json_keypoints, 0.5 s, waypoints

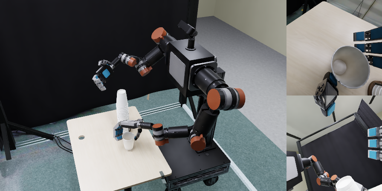R 535 -197 512, -34 81 48, -42 -59 69, 114, tips -100 -43 147, -145 -176 140, -118 -196 137, -90 -214 134. L 470 89 100, 19 38 -90, 91 -42 1, 70, tips -101 55 141, -119 146 144, -86 153 141, -55 163 136. Camera 870 1474 1454, -28 -78 -56, -94 34 0
{"right": {"points": [576.1, -293.9, 454.5, 562.8, -157.6, 465.9, 506.8, -236.7, 558.6], "thumb": [-100.2, -43.4, 146.8], "index": [-145.1, -175.9, 140.3], "middle": [-118.3, -195.8, 137.2], "ring": [-89.9, -213.6, 134.5]}, "left": {"points": [446.8, 43.3, 208.3, 510.4, 70.6, 100.5, 429.0, 108.1, 99.3], "thumb": [-101.0, 55.2, 141.0], "index": [-118.7, 146.2, 143.9], "middle": [-85.6, 153.4, 141.0], "ring": [-55.0, 163.3, 136.3]}}

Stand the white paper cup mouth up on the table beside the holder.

{"right": {"points": [575.9, -293.7, 454.6, 563.2, -156.6, 464.9, 506.0, -237.2, 559.5], "thumb": [-100.2, -43.7, 146.7], "index": [-144.9, -175.6, 140.4], "middle": [-118.1, -195.5, 137.3], "ring": [-89.7, -213.3, 134.6]}, "left": {"points": [447.3, 43.3, 204.7, 510.1, 70.9, 96.8, 429.5, 107.9, 95.7], "thumb": [-101.4, 54.6, 141.3], "index": [-118.8, 146.4, 143.9], "middle": [-85.6, 153.2, 141.0], "ring": [-54.9, 162.9, 136.2]}}
